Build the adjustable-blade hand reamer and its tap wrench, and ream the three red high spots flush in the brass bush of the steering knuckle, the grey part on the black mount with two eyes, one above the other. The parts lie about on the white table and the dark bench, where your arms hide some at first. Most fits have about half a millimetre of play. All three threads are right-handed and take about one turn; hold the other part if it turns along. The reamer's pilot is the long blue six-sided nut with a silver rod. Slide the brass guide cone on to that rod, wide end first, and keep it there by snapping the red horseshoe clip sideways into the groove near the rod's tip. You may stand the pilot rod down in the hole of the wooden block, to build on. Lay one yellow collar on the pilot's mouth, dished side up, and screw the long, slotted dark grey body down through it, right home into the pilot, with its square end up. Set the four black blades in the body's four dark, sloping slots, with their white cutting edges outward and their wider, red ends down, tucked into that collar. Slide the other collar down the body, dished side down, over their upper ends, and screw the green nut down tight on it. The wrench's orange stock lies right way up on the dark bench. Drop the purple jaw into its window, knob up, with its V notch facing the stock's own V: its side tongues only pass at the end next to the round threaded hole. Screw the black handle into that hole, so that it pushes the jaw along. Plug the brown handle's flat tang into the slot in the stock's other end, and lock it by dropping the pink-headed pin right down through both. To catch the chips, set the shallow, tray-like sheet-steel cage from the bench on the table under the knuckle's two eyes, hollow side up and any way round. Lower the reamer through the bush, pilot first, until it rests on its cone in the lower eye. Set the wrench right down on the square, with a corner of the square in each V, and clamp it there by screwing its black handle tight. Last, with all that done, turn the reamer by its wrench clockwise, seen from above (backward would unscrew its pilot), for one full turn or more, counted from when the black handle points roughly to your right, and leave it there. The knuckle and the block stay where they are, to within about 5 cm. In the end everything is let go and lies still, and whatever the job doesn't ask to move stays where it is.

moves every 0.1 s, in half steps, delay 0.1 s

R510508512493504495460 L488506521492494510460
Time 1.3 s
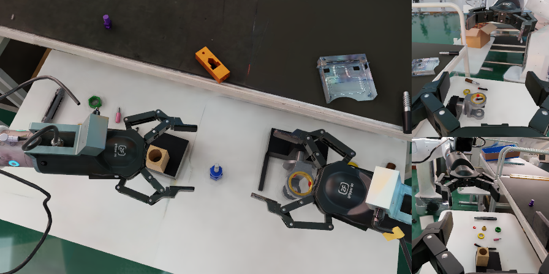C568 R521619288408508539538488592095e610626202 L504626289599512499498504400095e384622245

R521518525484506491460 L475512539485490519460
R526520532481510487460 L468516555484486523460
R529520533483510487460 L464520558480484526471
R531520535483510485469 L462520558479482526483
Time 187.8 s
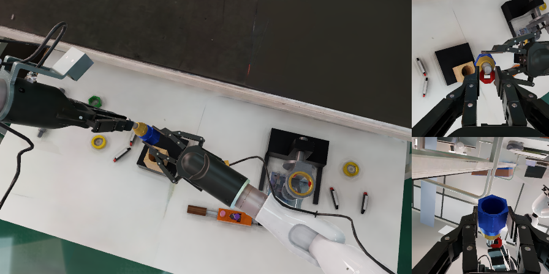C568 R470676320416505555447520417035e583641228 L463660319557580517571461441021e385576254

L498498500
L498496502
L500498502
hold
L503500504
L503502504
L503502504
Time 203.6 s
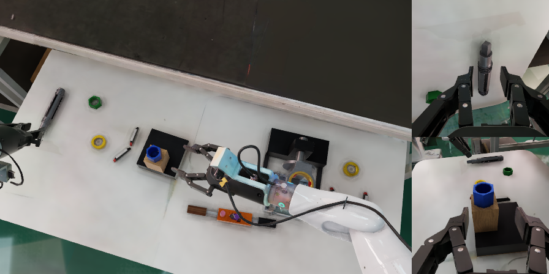C568 R487696313415533541544503590059e587640226 L379721341495585553405479525036e376599243

R575496496496506499500
R575496498496508499500
R577492500498508498500
R577494496498508498500
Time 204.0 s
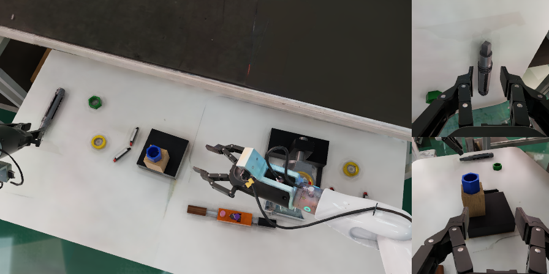C568 R501694312417534544548504588059e594637221 L379721341495585553405479525036e376599243

R552498496498506498500
R555498498498508500500
R564494494498508500500
R579498495496510499500
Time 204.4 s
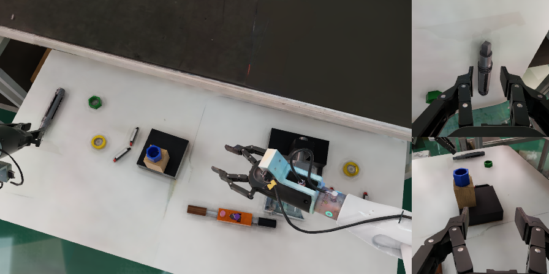C568 R512693312419534548552505585059e598634217 L379721341495585553405479525036e376599243

R555498498498508498500
R555498498498508498500
R564496496498510498500
R575496498498512498500
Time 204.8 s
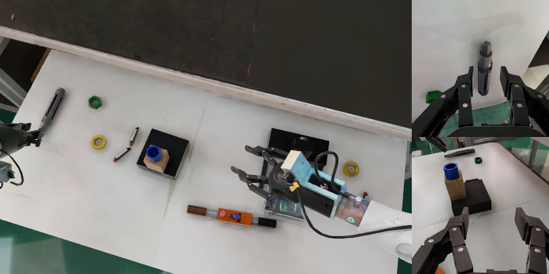C568 R524691311422536552557506582059e603632213 L379721341495585553405479525036e376599243

R574496494498512498500
R576494494498512498500
R578494493497512496500
R552498496498508498500
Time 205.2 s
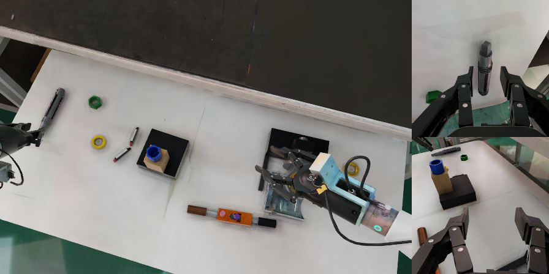C568 R539690311427537558564506577059e607629207 L379721341495585553405479525036e376599243

R552498496498510498500
R564496494498512498500
R581494497497514496500
R554498496498510498500
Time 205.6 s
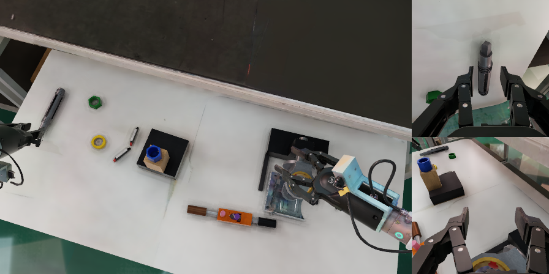C568 R551688311432538562569506572059e610626202 L379721341495585553405479525036e376599243

R552496496500510498500e507494474
R564496494499512496500
R572498493497514496500
R574500492497514496500
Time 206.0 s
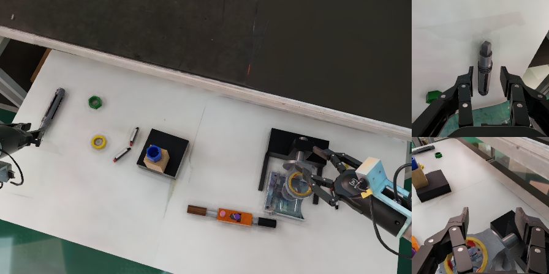C568 R563687310438540568575506566059e612623198 L379721341495585553405479525036e376599243

R577496496497516496500
R580496495497516494500
R552498494499510496500
R548516495497510496500
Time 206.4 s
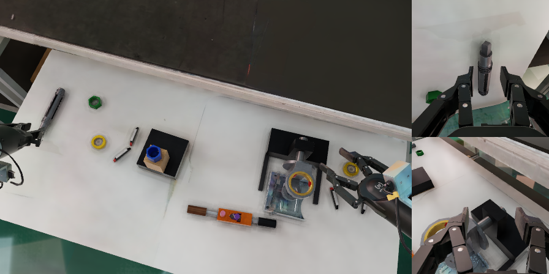C568 R577685310446542573581504558059e615620193 L379721341495585553405479525036e376599243

R556534496493514495500
R562536496491516494500
R552544496491514494500
R546558493489514494500
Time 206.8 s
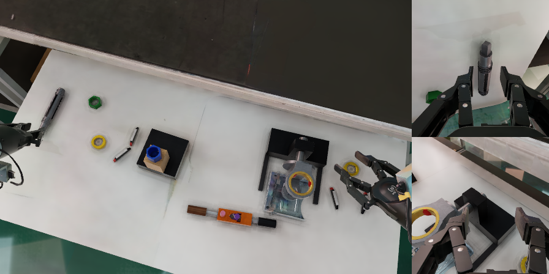C568 R587690310454546576587504550059e615619191 L379721341495585553405479525036e376599243

R541566492487514494500
R537564493489514494500
R538564495489514494500
R539568493489514494500
